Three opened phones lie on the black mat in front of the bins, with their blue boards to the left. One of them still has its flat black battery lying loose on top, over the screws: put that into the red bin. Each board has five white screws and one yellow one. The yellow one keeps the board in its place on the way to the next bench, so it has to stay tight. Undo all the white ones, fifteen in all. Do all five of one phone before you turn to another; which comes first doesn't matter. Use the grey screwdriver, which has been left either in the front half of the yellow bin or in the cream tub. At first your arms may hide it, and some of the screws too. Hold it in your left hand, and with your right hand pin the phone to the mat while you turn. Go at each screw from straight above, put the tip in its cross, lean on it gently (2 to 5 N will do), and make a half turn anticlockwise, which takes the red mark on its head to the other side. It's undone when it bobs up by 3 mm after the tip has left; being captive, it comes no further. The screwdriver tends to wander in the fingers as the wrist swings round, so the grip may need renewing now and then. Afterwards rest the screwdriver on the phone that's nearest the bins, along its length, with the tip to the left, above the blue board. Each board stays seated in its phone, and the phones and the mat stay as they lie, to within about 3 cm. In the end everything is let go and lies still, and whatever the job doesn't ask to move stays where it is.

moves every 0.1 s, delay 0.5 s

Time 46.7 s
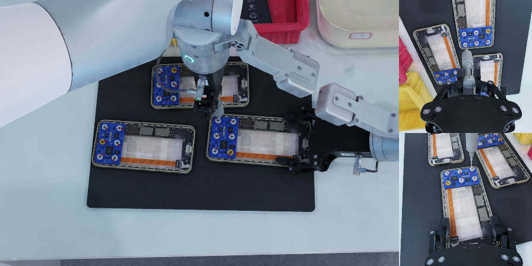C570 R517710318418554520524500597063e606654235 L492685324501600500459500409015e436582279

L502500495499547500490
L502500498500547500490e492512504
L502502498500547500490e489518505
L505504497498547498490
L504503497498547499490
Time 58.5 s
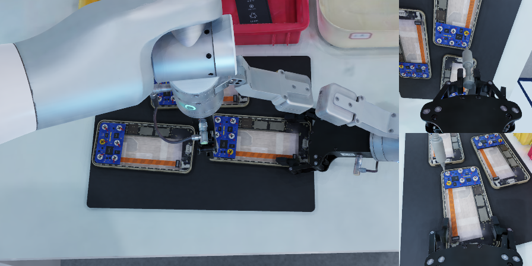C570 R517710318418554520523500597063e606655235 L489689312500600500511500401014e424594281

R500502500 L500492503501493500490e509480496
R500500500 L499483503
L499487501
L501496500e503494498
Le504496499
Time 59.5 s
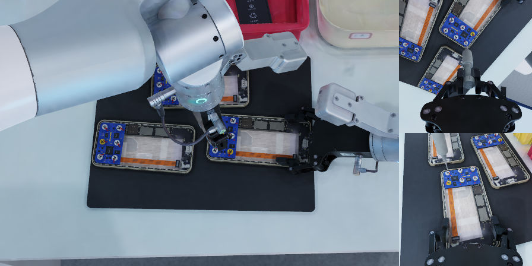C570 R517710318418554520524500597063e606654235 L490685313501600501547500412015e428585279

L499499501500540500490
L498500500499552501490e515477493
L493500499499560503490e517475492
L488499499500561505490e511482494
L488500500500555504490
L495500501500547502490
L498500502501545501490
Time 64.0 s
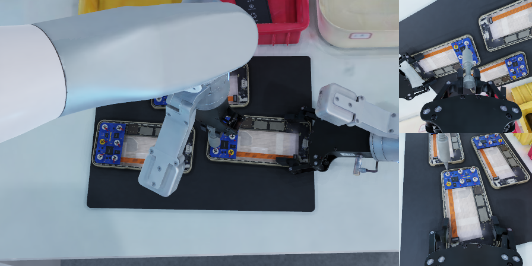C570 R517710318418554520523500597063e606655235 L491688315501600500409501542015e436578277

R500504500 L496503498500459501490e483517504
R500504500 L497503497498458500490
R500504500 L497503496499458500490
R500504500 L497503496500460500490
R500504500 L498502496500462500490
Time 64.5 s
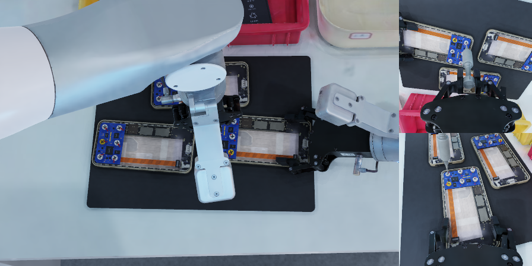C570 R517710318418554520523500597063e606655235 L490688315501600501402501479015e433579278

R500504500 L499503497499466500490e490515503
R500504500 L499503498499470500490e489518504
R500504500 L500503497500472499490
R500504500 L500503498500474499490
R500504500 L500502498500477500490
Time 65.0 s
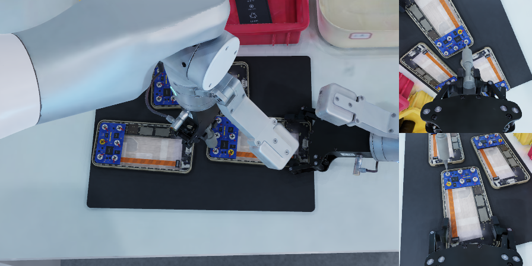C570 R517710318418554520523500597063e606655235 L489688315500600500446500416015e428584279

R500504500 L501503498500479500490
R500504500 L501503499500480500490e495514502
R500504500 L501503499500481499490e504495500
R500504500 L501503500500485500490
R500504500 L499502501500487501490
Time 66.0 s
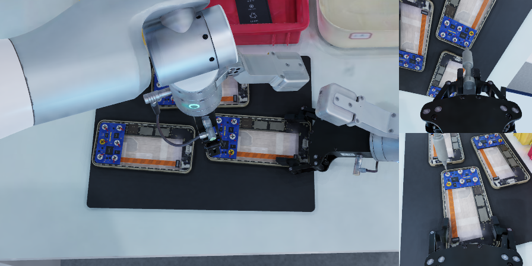C570 R517710318418554520523500597063e606655235 L489689313501600500533500406015e424593281

hold
hold
R500493501 L496495501500516500490
R500486501 L491490503500533500490
R499482502 L481490505500540501490e503469487
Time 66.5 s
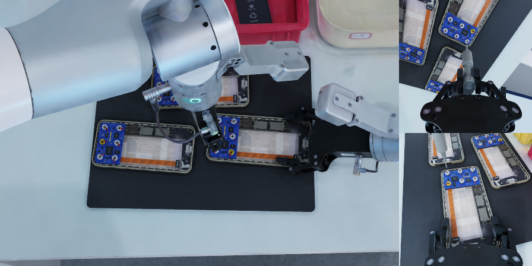C570 R517710318418554520524500597063e606654235 L489685313500600500536500407015e426586279

R497479504 L471493507500540502490e495478487
R491485504 L465497509500537502490
R486490504 L463499510500536501490
R474492502 L460500510500536500490e470507491
R465492501 L459500510500536500490e465514492
R455491500 L462501509499536499490
R451491501 L463500510500536499490
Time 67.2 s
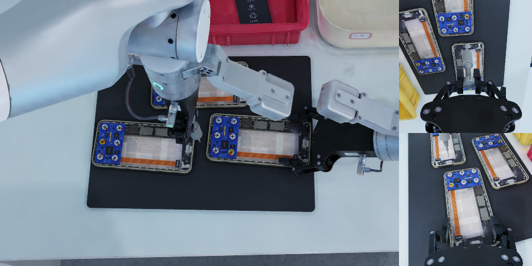C570 R518707317419556519524501597063e607653235 L482682316501600500475500403015e425578275

R447491500 L463500510500535500490
R447491500 L466500509500535500490e475519493
R449491500 L473502508500536500490e476525495
R452491500 L481506506499536499490
R459494500 L491507503499537499490
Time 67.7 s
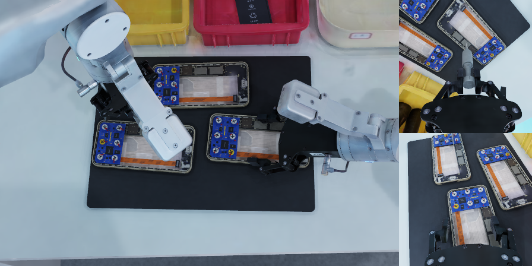C570 R504707317420556520525501597063e601657238 L462681322500600500417500445014e412580270

R465497501 L496507501499536499490
R477499502 L502508499499536498490
R485499502 L505508498499536498490
R493497504 L499504497499527501490e511482502
R495494503 L497502494498518501490e506489500
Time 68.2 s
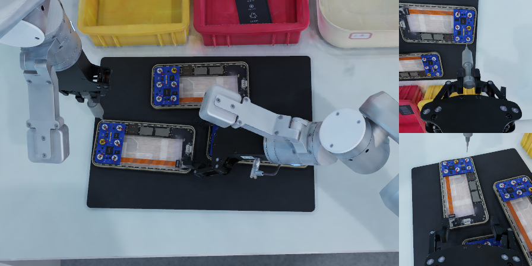C570 R480707316419556520524500597063e588663245 L447683326499600500401499513014e402588268

R496493504 L497501495498508501490
R496492504 L499500498
R498494503
R499496502
R499497501
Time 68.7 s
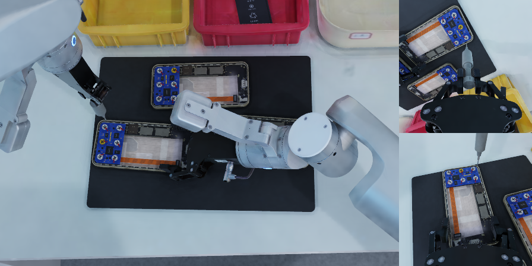C570 R472709316419556519524501597063e582665247 L448685327501600501419500559014e403589269

hold
hold
hold
hold
R499505500 L500502500
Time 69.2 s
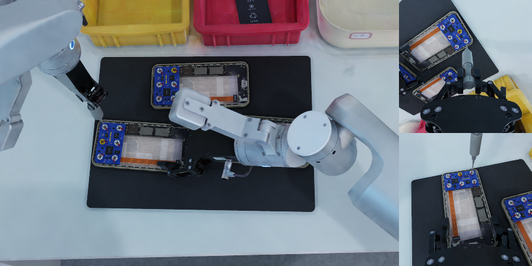C570 R472708317419555520524500597063e582665247 L447686326500600499421500562014e403588269

R499510499 L499504499
R501512498 L499504499
R501511498 L499503499e506490500
R500508499 Le507489500
R500508499
R501504499
R501501499
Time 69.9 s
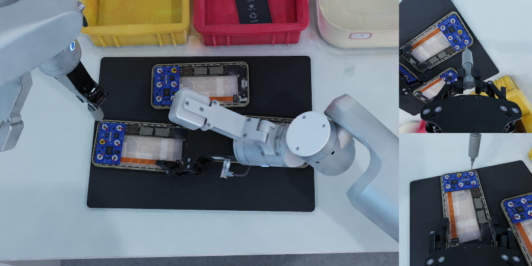C570 R471709317418554520524499597063e582665247 L447686326500600499421500562014e404588269

R501502499
R501502499
R502502499
R502502499
R501502499
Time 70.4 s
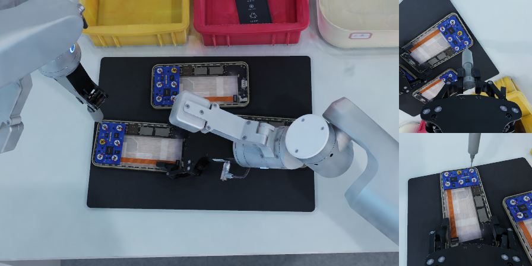C570 R471710317418554520524499597063e581665247 L447687326500600499421500562014e405586269

R501502499
R501502499
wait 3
L501501500
R500502500 L501502500
R500503500 L500504500
R500504500 L499505500
R500504500 L499505500
R500504500 L499505500
R500504500 L499504499500493500490
R500504500 L498503498500486500490
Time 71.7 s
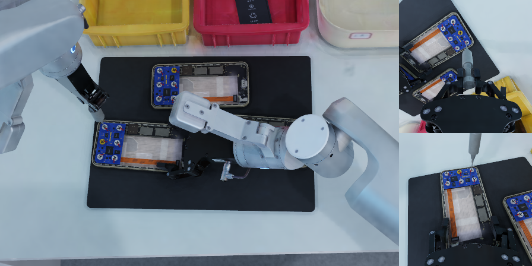C570 R471710317418554520524499597063e581665247 L447687326500600500421500562014e405586269

R500504500 L497502498500483500490
R500504500 L498502498500481501490
R500504500 L498502498499480501490
R500504500 L498502498499480501490e497503500
R500504500 L497502498499479500490e492508498
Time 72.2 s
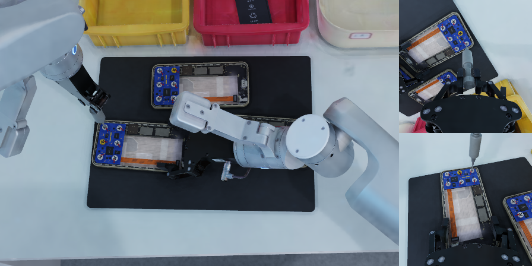C570 R471710317418554520523499597063e581665247 L447688326500600500417501556015e405586269

R500504500 L498503498500478499490
R500504500 L499502498500475500490
R500504500 L499502498499474501490e494507499
R500504500 L499502497499472500490e488514498
R500504500 L498503497500469499490
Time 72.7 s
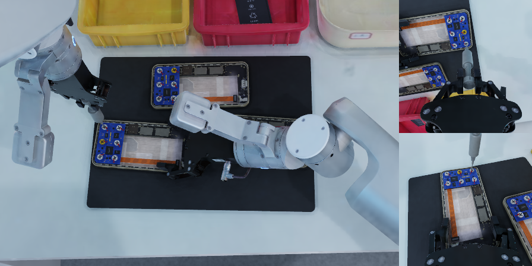C570 R471710317418554520523499597063e581665247 L446688326500600500402500521015e407583269

R500504500 L499502497499465500490
R500504500 L499502497499462500490e489514497
R500504500 L498502497500460500490e486518497
R500504500 L498503496499458499490
R500504500 L499502497499459500490
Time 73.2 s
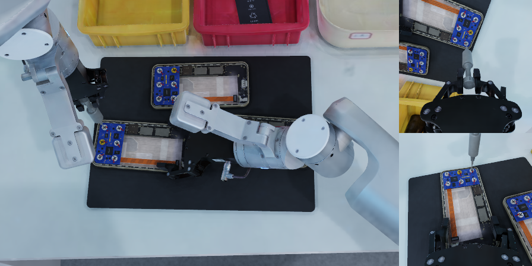C570 R471710317418554520523499597063e581665247 L446688326500600500404500470015e404585268

R500504500 L499502497500459500490
R500504500 L499502496500462500490e493511498
R500504500 L499502497500465500490e493513499
R500504500 L500503497499468499490
R500504500 L500502497499471499490
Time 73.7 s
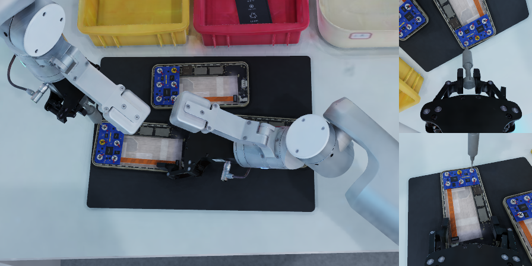C570 R471710317418554520523499597063e581665247 L445688326500600500451500413015e400589267

R500504500 L500502498500473500490
R500504500 L501503498500475500490
R500504500 L501502498500477500490
R500504500 L500502498500478499490
R500504500 L500503498500479499490e509479503
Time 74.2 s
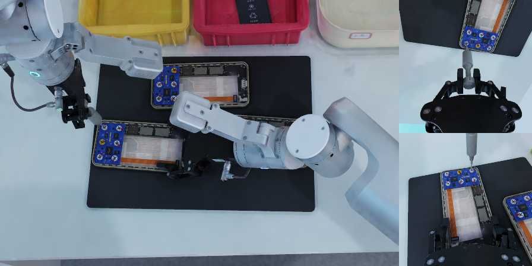C570 R471710317418554520523499597063e581665247 L444688324500600500517500401015e398593267

R500504500 L499502498499480501490e513474504
R500504500 L499502498499480501490
R500504500 L499502498499480501490
R500504500 L500502499499483501490e509487503
R500504500 L500502500499486500490e512484503
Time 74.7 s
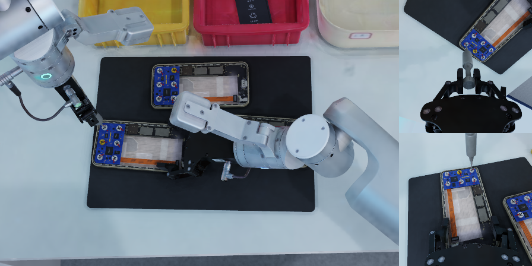C570 R471710317418554520523499597063e581665247 L445688324501600501561500421015e397597267

R500502500 L500494499500493500490
R500500500 L500485499
L500488500500521500490
L499496502500542500490
L501501498499554500490
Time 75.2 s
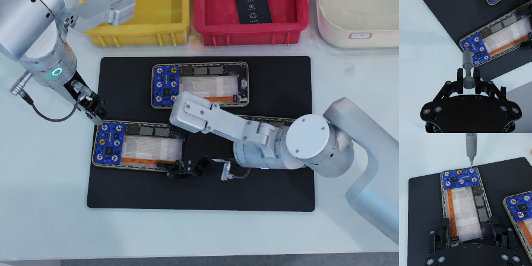C570 R471710317418554520523500597063e581665247 L446688324500600501583500444015e401590268

L501501496498565502490e511483500
L498499492497572504490e511485501
L496500489496575506490e507491501
L494500488496573507490
L497501492497565506490
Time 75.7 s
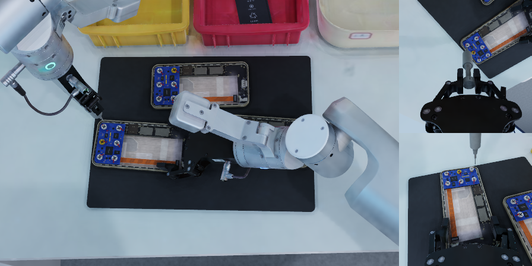C570 R471710317418554520524500597063e581665247 L447685326502600503571501429014e402586267

L501500498499556504490e494513502
L504500501500549501490e488520502
L510501500499547498490
L507500500499547500490
L506501501500547500490
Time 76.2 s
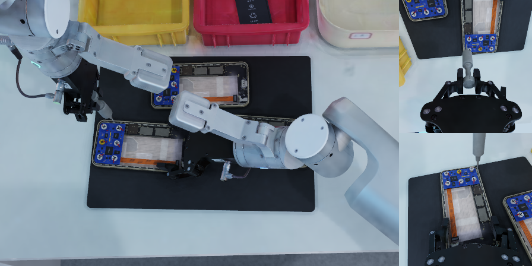C570 R471710317418554520524500597063e581665247 L449685325502600501473501404014e405582268

L505503501500547499490e495515503
L504503499499547499490e493521503
L505503499499547499490
L505503498499547499490
L505504498499546499490
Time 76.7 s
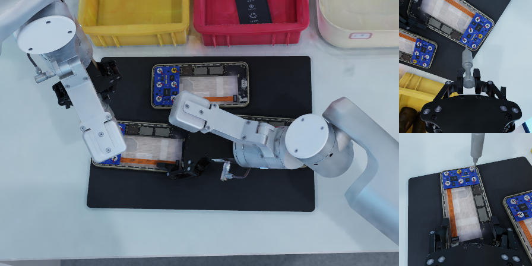C570 R471710317418554520524500597063e581665247 L451685326500600500403500477014e404587269

L500502496499532501490
L496500494498521502490e507489501
L496500494498509502490
L498500498
hold
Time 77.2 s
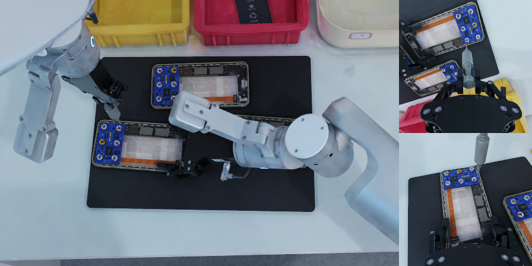C570 R471710317418554520524500597063e581665247 L454686326501600501412501547014e403592270

hold
hold
R500501500 L499501499
R500502500 L498502498
R500503500 L498503499e506490500
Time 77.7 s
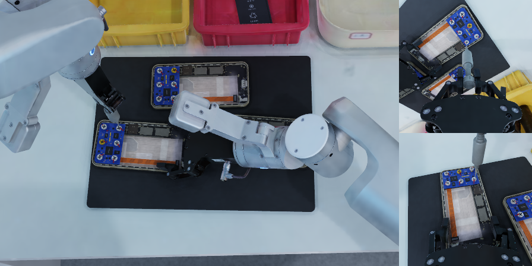C570 R471710317418554520524500597063e581665247 L453686325500600500425500566014e406588271

R500504500 L499503500e509488501
R500504500 L499502500
R500504500 L500503500
R501504499 L500504500
R501504499 L500505499
R501503499 L499504499500494500490
R501503499 L498503498500487500490e504494500
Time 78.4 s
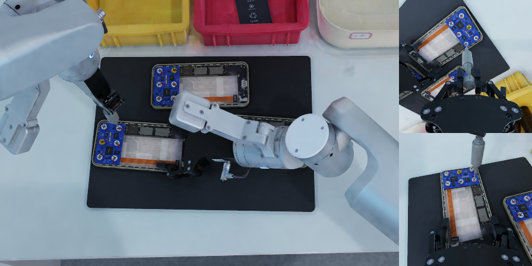C570 R471710317418554520524500597063e581665247 L453688325500600500425500566014e407586271

R501503499 L498502498499483500490
R501503499 L498502498499482501490
R501503499 L498502498499481501490
R501503499 L498502498499480501490e497502499
R501504499 L498502498500479500490e492507499
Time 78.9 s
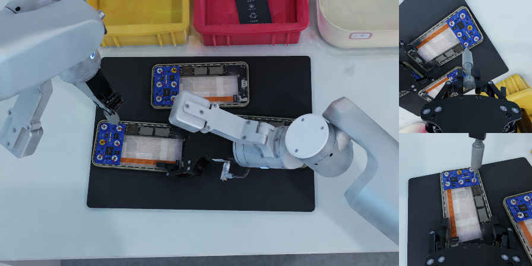C570 R471710317418554520524500597063e581665247 L453688325500600500420500560014e408585271

R501503499 L498503498500478499490
R501503499 L498502498499475500490
R501503499 L499502498499473501490e495506500
R501503499 L498502498500470501490e488513498
R501503499 L498503497500467499490
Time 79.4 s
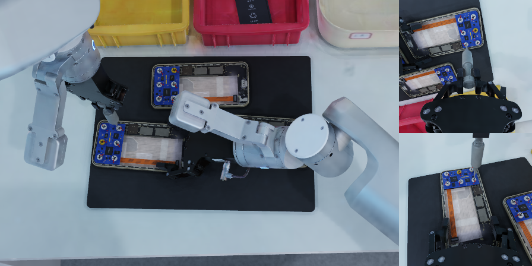C570 R471710317418554520524500597063e581665247 L452688325500600500404500528014e410582271

R501503499 L498502498499463500490
R501503499 L498502498499460500490e489514499
R501503499 L498502498500459500490e486518498
R501503499 L499503497499457499490
R501504499 L499503497499458500490
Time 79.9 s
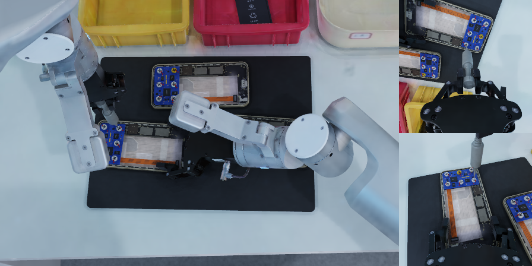C570 R471710317418554520524500597063e581665247 L452688325500600500403500476015e407584270

R501504499 L499502497499459500490
R501503499 L499502497500462500490
R501503499 L499503497500464500490e493514500
R501503499 L500503498499468500490e493516500
R501503499 L500503498499471500490
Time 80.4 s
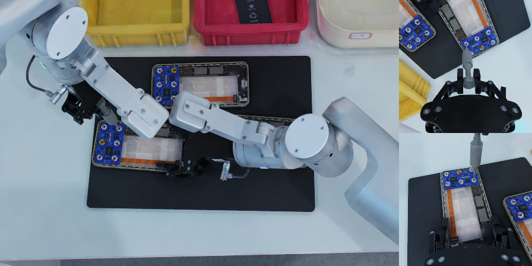C570 R471710317418554520524500597063e581665247 L451688325501600500449501414015e403588269

R501503499 L500502498500474500490
R501504499 L500502498500476499490
R501504499 L500503498500478499490
R501503499 L500503499499479500490
R501503499 L500502499499480500490e511478503
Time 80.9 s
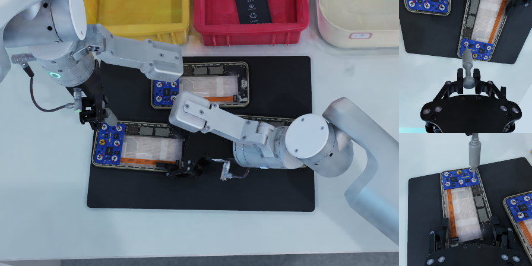C570 R471710317418554520524500597063e581665247 L451688324500600500514500401015e401593269

R501503499 L499502498500481501490
R501503499 L498502498500481501490
R501503499 L498502498499482501490e508488502
R501503499 L499502499499484501490e511485503
R501503499 L500502500499486501490
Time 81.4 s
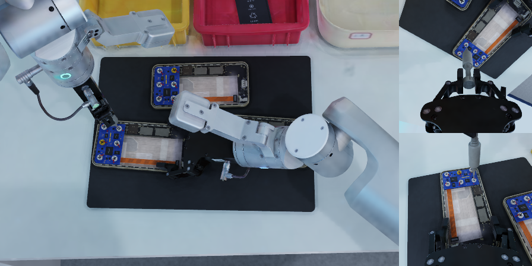C570 R471710317418554520524500597063e581665247 L452689324501600501557500418014e400596269

R501502499 L499493500500493501490
R501500499 L499485500
L499488499500521500490
L498496499500542500490
L499500494498554500490
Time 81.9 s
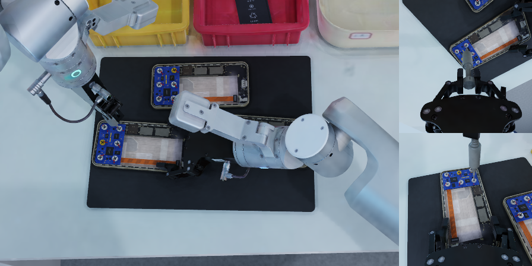C570 R471710317418554520524500597063e581665247 L452689324500600500581500441015e404589270

L497500491498565501490e508480496
L491499486497572504490e505482495
L488500481496575506490e500489494
L486501480496573507490
L489501484497565506490
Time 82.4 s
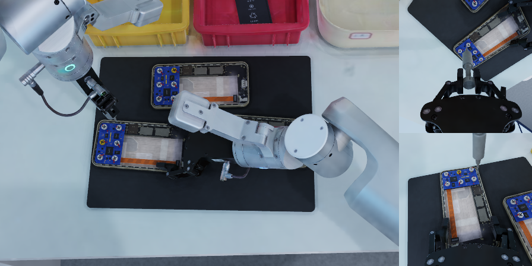C570 R471710317418554520524500597063e581665247 L453685325503600504561501421014e405585269

L493500490499556503490e486512496
L498500493500549501490e480520496
L504501494499547498490
L505501494499548499490
L502501497500547500490
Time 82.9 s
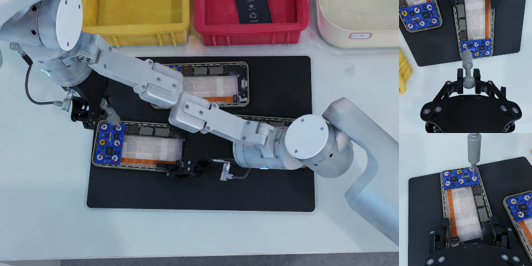C570 R471710317418554520524500597063e581665247 L451685321501600500455501411014e405581267

L502502497499547500490e492518501
L503503499499547500490e490524502
L505504499499546498490
L504503498499547499490
L504503498499547499490
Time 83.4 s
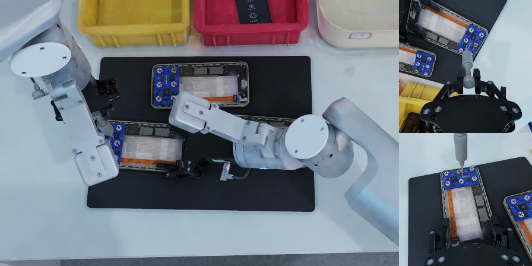C570 R471710317418554520524500597063e581665247 L451685319500600500403500474014e401585266

L500501497499532501490
L496500494498521502490e506489501
L496500494498510502490
L499500498
hold
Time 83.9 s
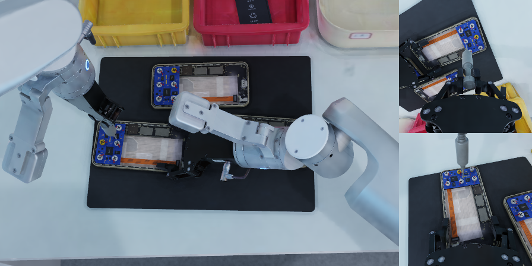C570 R471710317418554520524500597063e581665247 L453686320502600502418500557014e399592267

hold
hold
R500501500 L500502499
R500502500 L499504498
R500503500 L500506498
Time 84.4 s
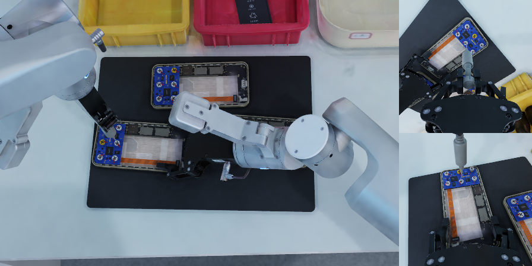C570 R471710317418554520524500597063e581665247 L452686319500600500430500571014e401588267

R500503500 L500506499e509488502
R500503501 L500505499e511486502
R500503501 L498503500
R500503500 L497503499500493500490
R500503500 L497502498500486500490
R500503500 L497502498499483501490
R500503500 L497502498499482501490
R500503500 L497502498499481501490
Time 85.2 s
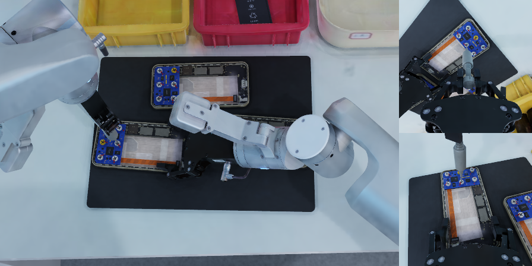C570 R471710317418554520523500597063e581665247 L452688318500600500430500571014e404585268

R500503500 L497502498500480501490e498501499
R500503500 L497502498500479501490e494506499
R500503500 L498503498499478499490
R500503500 L498502498499476500490
R500503500 L499502498499473500490
